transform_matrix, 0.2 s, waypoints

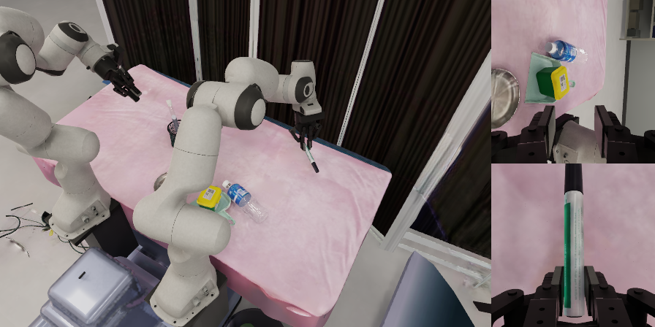R 643 -286 102, -23 -31 -92, -78 63 -1, 16. L 314 249 322, 5 -86 -50, 3 -50 86, 30. Camera -312 -667 1160, 53 37 -76, 58 -82 0
right matrix: -0.582 -0.779 -0.231 0.643 -0.717 0.627 -0.306 -0.286 0.384 -0.013 -0.923 0.102; gripper: 0.016
left matrix: 0.999 0.026 0.045 0.314 0.052 -0.504 -0.862 0.249 0.000 0.863 -0.505 0.322; gripper: 0.030

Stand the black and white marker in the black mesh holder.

right matrix: -0.508 -0.835 -0.213 0.613 -0.821 0.544 -0.175 -0.238 0.262 0.086 -0.961 0.152; gripper: 0.000
left matrix: 0.999 0.027 0.045 0.314 0.052 -0.504 -0.862 0.249 -0.001 0.863 -0.505 0.322
